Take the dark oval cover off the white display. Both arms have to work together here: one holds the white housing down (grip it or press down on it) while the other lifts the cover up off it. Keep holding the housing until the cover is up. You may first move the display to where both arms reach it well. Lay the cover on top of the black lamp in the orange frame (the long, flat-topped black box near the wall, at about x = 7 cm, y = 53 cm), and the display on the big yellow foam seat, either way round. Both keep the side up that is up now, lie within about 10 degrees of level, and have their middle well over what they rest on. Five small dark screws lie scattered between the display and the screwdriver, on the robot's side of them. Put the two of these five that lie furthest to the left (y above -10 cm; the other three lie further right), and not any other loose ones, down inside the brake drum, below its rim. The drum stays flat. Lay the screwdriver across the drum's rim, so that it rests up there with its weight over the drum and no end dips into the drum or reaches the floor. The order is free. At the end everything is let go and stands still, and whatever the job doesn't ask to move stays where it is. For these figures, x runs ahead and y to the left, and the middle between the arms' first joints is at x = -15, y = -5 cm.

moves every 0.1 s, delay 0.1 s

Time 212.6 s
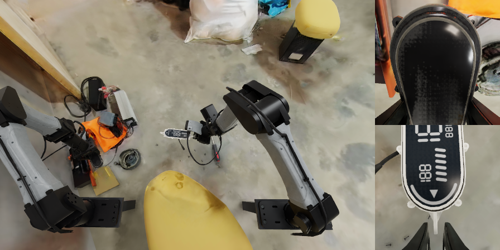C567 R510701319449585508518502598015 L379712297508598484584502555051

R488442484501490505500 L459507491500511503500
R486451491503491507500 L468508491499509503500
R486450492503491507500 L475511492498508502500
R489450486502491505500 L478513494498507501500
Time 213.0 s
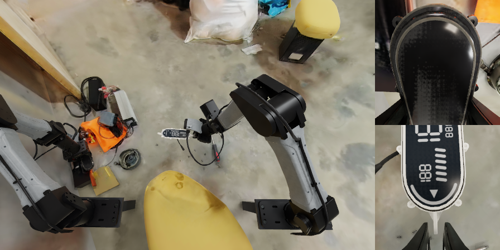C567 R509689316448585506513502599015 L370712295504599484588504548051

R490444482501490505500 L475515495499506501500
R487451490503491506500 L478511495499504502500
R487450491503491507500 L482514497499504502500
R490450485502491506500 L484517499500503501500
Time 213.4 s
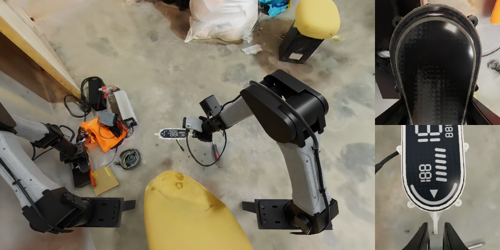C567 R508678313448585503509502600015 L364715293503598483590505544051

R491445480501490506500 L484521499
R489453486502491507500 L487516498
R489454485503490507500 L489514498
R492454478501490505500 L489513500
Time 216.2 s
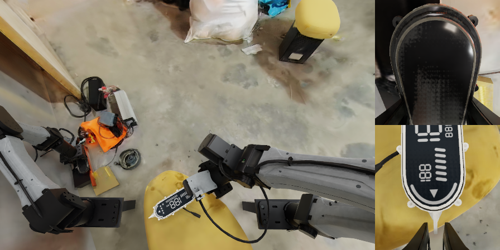C567 R511643256451584476456500590015 L358723293502598483591505542051

R505505484498497502500
R504503487498498501500
R504505489497498501500
R504507491497499501500
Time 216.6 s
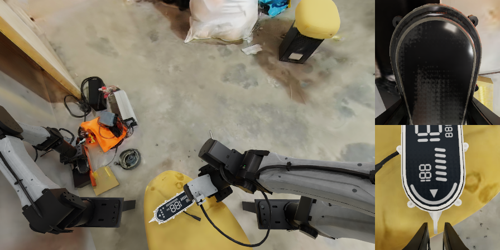C567 R511645254450583476455499589015 L358723293502598483591505542051

R504509490497498500500
R506509489497498500500
R505506490497498500500
R505503490497498500500
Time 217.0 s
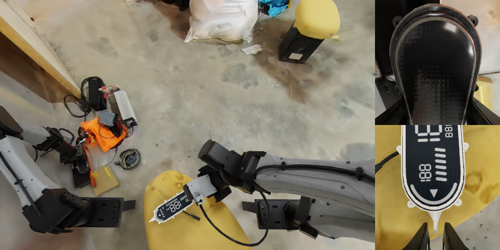C567 R510647254450583476455498589015 L358723293502598483591505542051

R505502491497498500500
R504501491497498501500
R504501491497498501500
R504501491497498501500
R504501491497498500500
R505501491497498500500
R504500491497498501500
R504500491497498501500
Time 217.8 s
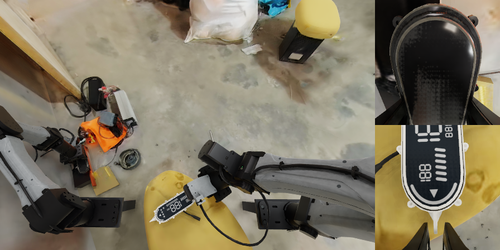C567 R511647253450583476455499589015 L358723293502598483591505542051

R504500491497498501500
R504500491497498501500
R504500491497498501500
R503499492498498501500
R500498494
R499497496
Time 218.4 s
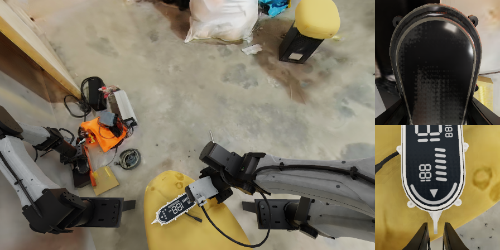C567 R512648252451583474454501589015 L358723293502598483591505542051

R499496497
R499496497
R498496498
R499496498
R498496498
R498496498
R498496498
R498496498
R499496498
R499497498
R499497499
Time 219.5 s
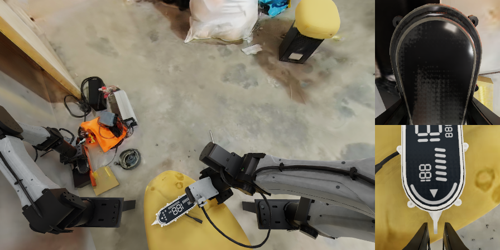C567 R512648252451583473454501589015 L358723293502598483591505542051

R499497499
R499497499
R499497499
R499502500 L495504498
R499506500 L490508496
R500510499 L485512492
R503514497 L482513488499501500500
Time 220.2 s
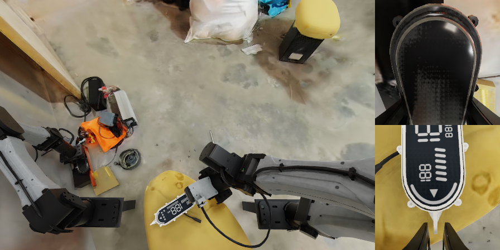C567 R511648252449582474453499589015 L357725293502599483591505542051

R504512497 L487509490
R503510497 L489509493
R502508498 L490509495
R503508498 L490508496
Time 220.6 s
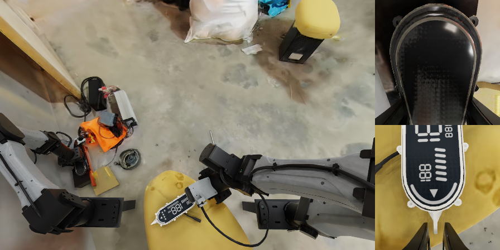C567 R511651252449582474453499588015 L353729291502598482591506541051

R503509498 L493508494
R503509498 L495507496
R503508498 L497505497
R504508497 L498506497
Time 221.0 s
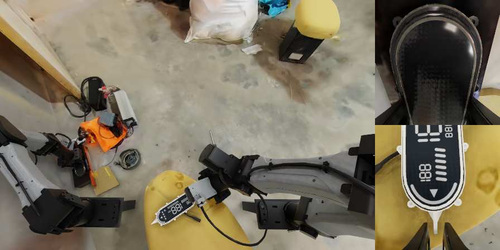C567 R511653252449582474453499588015 L351731290502598482591506541051

R503509498 L498507497
R503510498 L498508497
R503510498 L499509496
R503508498 L499506497
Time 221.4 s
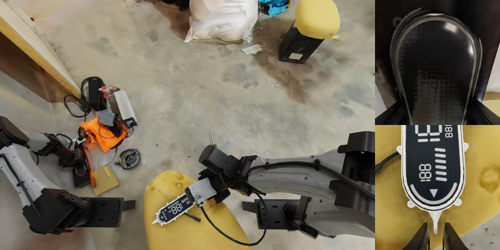C567 R511654252449582474453499588015 L351733290502598482591506540051

R503506498 L500506496
R504505498 L500506495
R504505498 L500506495
R504505498 L500506495
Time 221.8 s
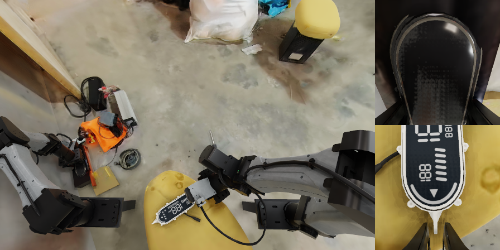C567 R511655252449582474453499588015 L351733290502598482592505540051

R504505498 L500506496
R504505498 L500506495
R504505498 L500506495
R504504498 L500506495
R504504498 L500506495
R504503499 L500506495
R504503499 L500506495
R503503499 L500506495
R503503499 L500506495
R503503499 L500506495
R503503499 L500506495
R503503499 L500506495
R503503499 L500506495
R503502500 L500506495
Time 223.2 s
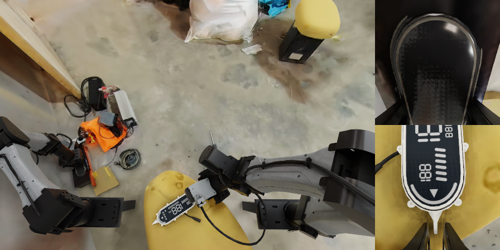C567 R511656251449582473453500588015 L351733290502598482592505540051

R503502500 L500506495
R503502500 L500506495
R503502500 L500506495
R503502500 L500506495
R503502500 L500506495
R503502500 L500506495
R502501500500501499527 L500506495500499500517
R502501500500501499527 L500506495500499500517
R500500501500500500514 L502506496500499500510
R496498503 L506507498
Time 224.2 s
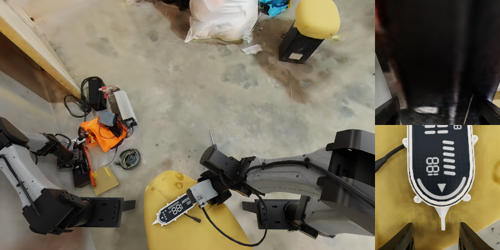C567 R513657250451582472453502588041 L349733290501598481591507540066

R496497504 L507507497
R495496504 L507507498
R498491506 L503502500502499499500
R501486509 L500497503502499500500
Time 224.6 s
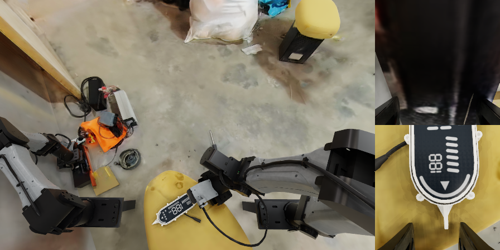C567 R514657250452583471453503588041 L349733290501598481591507540066

R504479513502501503500 L500485504
R503471519504502506500 L501472506503499501500
R501473522504504507500 L508461505502500500500
R500479523504505506500 L506450512503499502500
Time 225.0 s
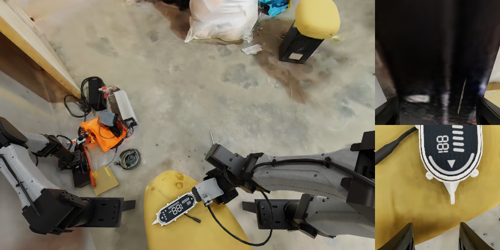C567 R518654251455584471455506589041 L353731286504598478592505540066

R501485521503506505500 L503449518505499503500
R502488523503508504505 L513459519505499504500
R503489525504511504505 L525470517505499503500
R504490527503513503500 L537478513503498501500
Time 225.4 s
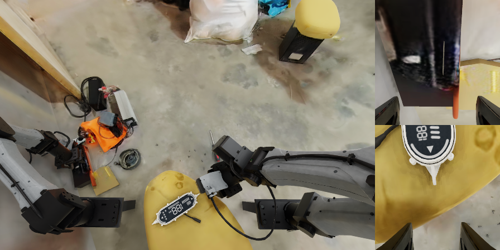C567 R521652256452584475462505592044 L357720287502598479592506539066

R501491521503509503500 L526482512503498500500
R502492525504511502500 L523483514504497501500
R504492528504514501500 L524483517506497503500
R507492533504517500500 L532482517505497503500
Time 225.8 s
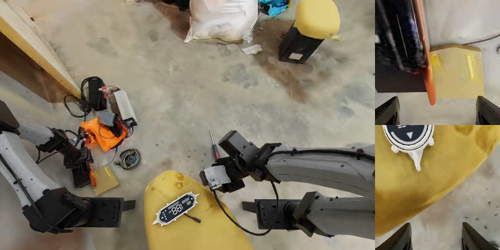C567 R524652261450584480470505595045 L369718287503597477592506538066

R504492527504514501500 L525484517505497502500
R505493528504514500506 L526485516505497501500
R507493531504516500506 L528486517506497502500
R509493536505518500500 L535485516505498501500
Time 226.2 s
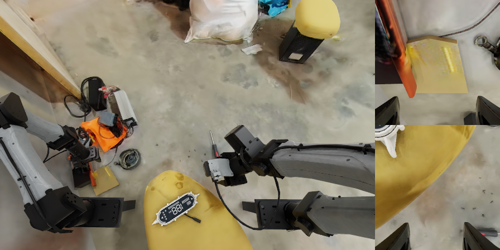C567 R527652266450586486483506598049 L380717288502597477592507538066

R505492530505514500500 L527486516505498501500
R505493529504514500500 L527488516506499500500
R507493532504516500500 L530488517507500501500
R509494536505518500500 L538488517506502500500
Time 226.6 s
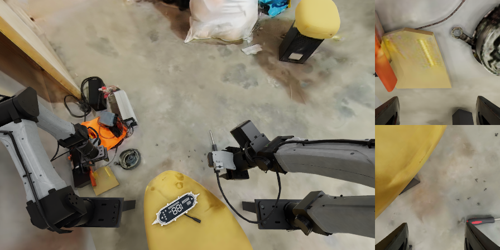C567 R530653272451587493496506600050 L391716289501597478593507535066

R505494530505514500500 L529489515505502499500
R507496528504514499507 L528491516506502499495
R509498530503516499507 L531492517507504499495
R512500533503519498500 L541492517507507498500
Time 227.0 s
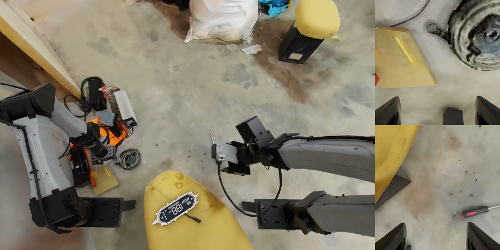C567 R533653278452588500509504599055 L401716291500598479595506530064

R509499527502515498500 L532492514506505498500
R509500527502515498500 L532493513506505497495
R511502530502517498500 L534495514507507497495
R513503533503519498500 L541496513506511497500
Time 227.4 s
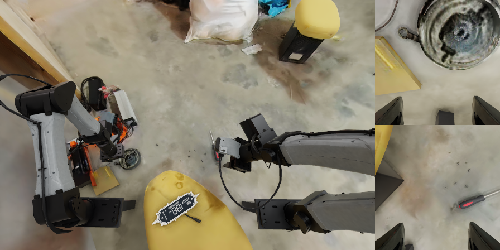C567 R537655282455589506523505597057 L411717294499599483598505520059

R515505533502520497500 L546498511506513496494
R516507533502521497500 L546500509505514496495
R515506531502520497500 L541500505504512496500
R516507530502521497500 L541502502503512496495
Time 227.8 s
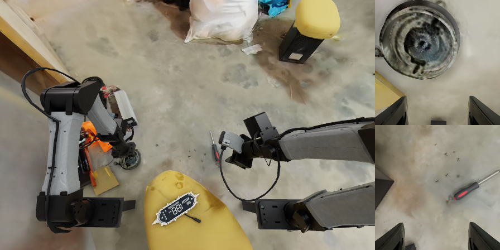C567 R542659287460591511539506592057 L425717298498599490600503502053

R517509530501522496500 L542504500503513496495
R517510528501520496500 L539505499502512496500
R518512527501521496500 L541506502503513496494
R518513530502521496500 L543506505504514496495
